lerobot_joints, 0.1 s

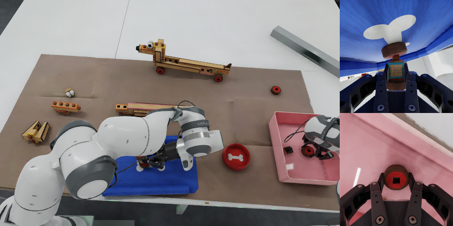R joints 12 1 -45 -142 0 141 31, 405 -648 23, 0 0 -100, -88 -47 1, 51. L joints -43 37 -23 -95 30 67 29, 309 107 53, -13 88 -45, -96 1 29, 31. Camera 0 -1 975, 51 1 -86, 6 -100 2
{"right_j1.pos": 12.4, "right_j2.pos": 0.6, "right_j3.pos": -44.7, "right_j4.pos": -141.7, "right_j5.pos": 0.2, "right_j6.pos": 140.7, "right_j7.pos": 31.3, "right_grip.pos": 59, "left_j1.pos": -43.2, "left_j2.pos": 36.6, "left_j3.pos": -22.8, "left_j4.pos": -95.2, "left_j5.pos": 29.9, "left_j6.pos": 66.6, "left_j7.pos": 28.7, "left_grip.pos": 36}

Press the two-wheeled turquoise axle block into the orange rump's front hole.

{"right_j1.pos": 12.4, "right_j2.pos": 0.6, "right_j3.pos": -44.7, "right_j4.pos": -141.7, "right_j5.pos": 0.2, "right_j6.pos": 140.7, "right_j7.pos": 31.3, "right_grip.pos": 13, "left_j1.pos": -42.9, "left_j2.pos": 37.0, "left_j3.pos": -22.5, "left_j4.pos": -94.6, "left_j5.pos": 30.8, "left_j6.pos": 66.7, "left_j7.pos": 29.7, "left_grip.pos": 0}
